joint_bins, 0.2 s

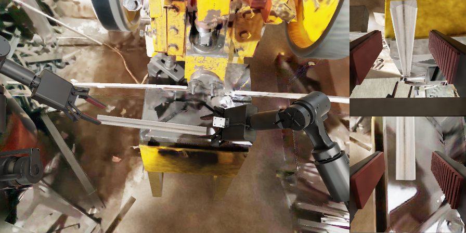R joints -81 82 92 -115 41 81 -55, 461 -79 56, 32 52 -79, 94 -7 33, 55. L joints 42 94 -131 -70 -32 111 -94, 496 274 42, -3 -71 -71, 100 -6 2, 54. Camera -16 -18 935, 50 4 -86, 7 -100 0

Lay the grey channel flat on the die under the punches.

131 130 122 129 116 127 130 170 129 129 127 131 128 126 129 168
